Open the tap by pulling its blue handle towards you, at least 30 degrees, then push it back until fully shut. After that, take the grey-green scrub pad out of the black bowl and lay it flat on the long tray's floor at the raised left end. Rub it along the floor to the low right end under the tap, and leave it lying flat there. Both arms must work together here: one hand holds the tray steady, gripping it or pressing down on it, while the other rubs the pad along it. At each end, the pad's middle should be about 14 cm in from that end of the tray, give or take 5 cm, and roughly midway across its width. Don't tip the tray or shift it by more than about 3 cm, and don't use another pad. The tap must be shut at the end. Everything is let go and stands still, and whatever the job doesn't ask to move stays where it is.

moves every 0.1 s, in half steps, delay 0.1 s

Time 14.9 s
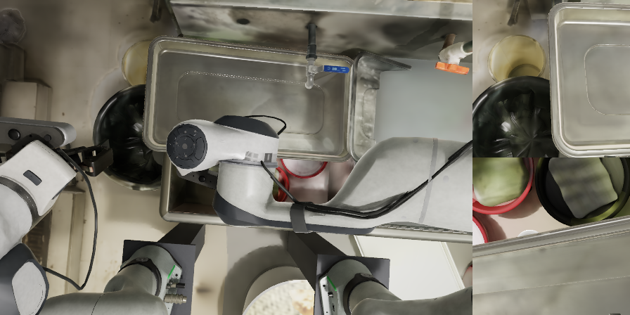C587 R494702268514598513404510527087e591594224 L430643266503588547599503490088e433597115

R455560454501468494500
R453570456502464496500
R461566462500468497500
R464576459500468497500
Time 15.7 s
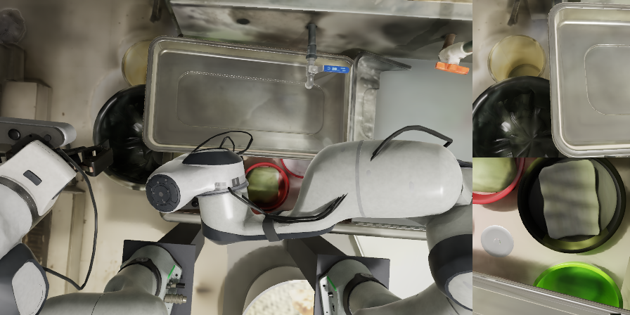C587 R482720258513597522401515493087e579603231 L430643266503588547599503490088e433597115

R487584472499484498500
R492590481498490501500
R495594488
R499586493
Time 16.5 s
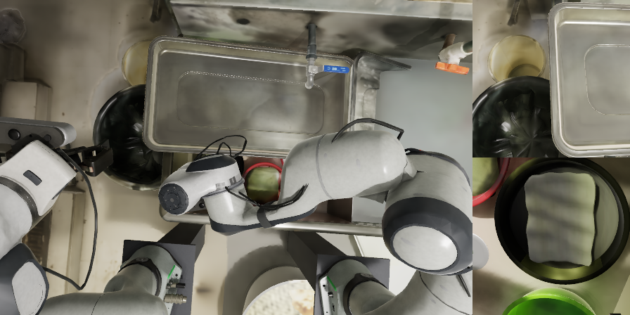C587 R481745257512597523403516483087e572615237 L430643266503588547599503490088e433597115

R496550493500506503500
R496542495500506503500
R497540497501506502500
R499538496501506502500
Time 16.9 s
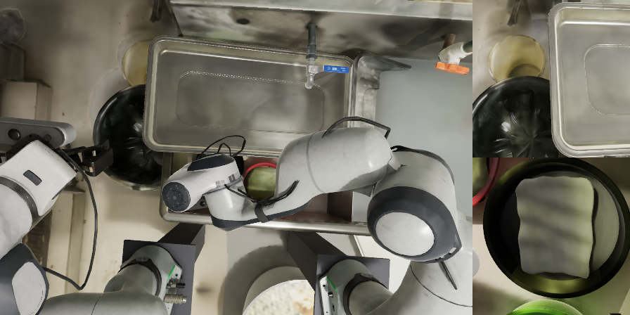C587 R480751257512597523403516482087e570620239 L430643266503588547599503490088e433597115

R499534493500506503500
R499530493500506503500
R499526493501506504500
R501526494503506503500
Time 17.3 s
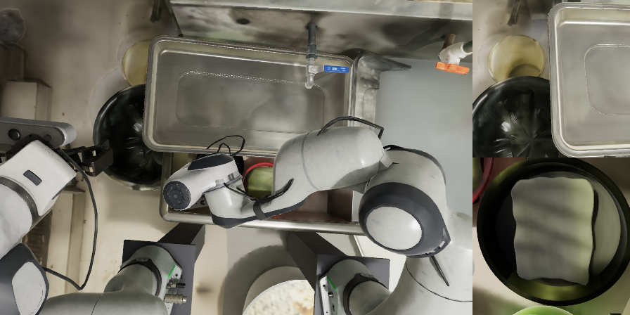C587 R480755257512597522403516482087e569623239 L430643266503588547599503490088e433597115

R501526492503506503500
R501520492500506503500
R501514492500506503500
R499508493500506503500
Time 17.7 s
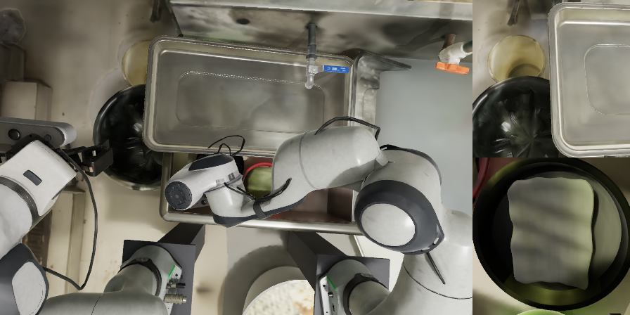C587 R480758257512597523403516482087e568624240 L430643266503588547599503490088e433597115

R502506493501506502500
R502506493501506502500
R504506492501506502500
R502504493501506502500
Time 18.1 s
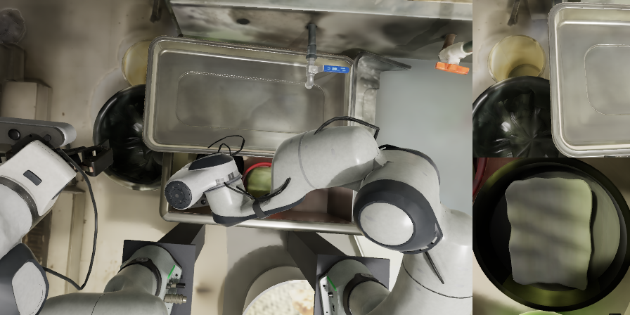C587 R480759257511597522403515483087e568625240 L430643266503588547599503490088e433597115

R503500495
R503496497
R504494502
R504494502
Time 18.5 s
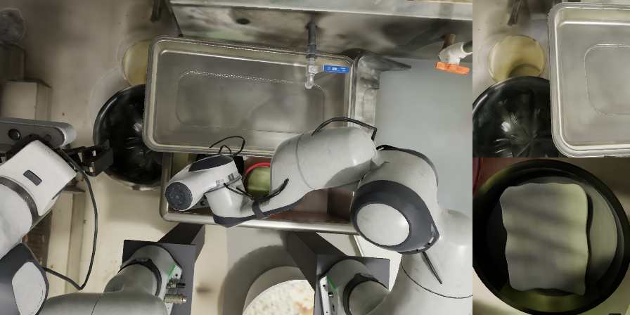C587 R479760256511597522402515485087e567625240 L430643266503588547599503490088e433597115

R505494503
R504494502
R506494501
R504494499
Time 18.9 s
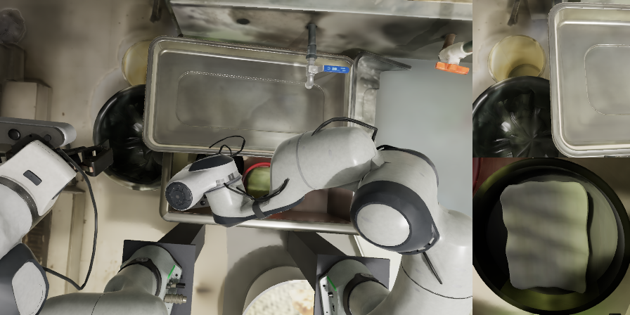C587 R479759257511597523402515485087e567624240 L430643266503588547599503490088e433597115

R505496496
R503498495
R503500495
R503500495
